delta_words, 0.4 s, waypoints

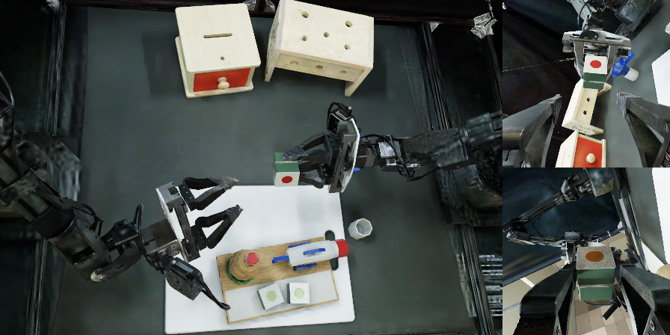R 181 685 251, -99 10 -9, 13 92 -38, 36. L 86 663 183, 90 -3 43, 23 87 -43, 56. Camera 863, 16 93 33, 99 -17 0

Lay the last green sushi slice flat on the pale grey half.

R right 0 close 11 L right 41 down 16 away 26 tipaway 4 cw 2 tipleft 5 open 1
